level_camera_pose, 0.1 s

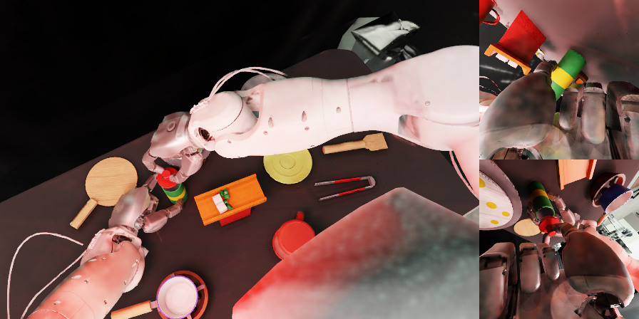R -154 662 252, -21 94 -27, 82 2 -57, 16, tips -41 -85 195, -38 -106 194, -23 -78 100, -3 -80 92, 15 -86 82. L -158 775 246, 65 64 41, -53 0 85, 45, tips -46 75 196, -47 131 198, -19 78 98, 1 79 92, 19 85 82. Camera 817, 0 92 40, 100 0 0
R462665313479594473582502443016t500500500i500500500m500500500r500500500l500500500 L461694311565564541447500585045t500500500i500500500m500500500r500500500l500500500

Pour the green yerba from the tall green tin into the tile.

R462668313480594473582502443000 L461694311565564540448500585000i500499500
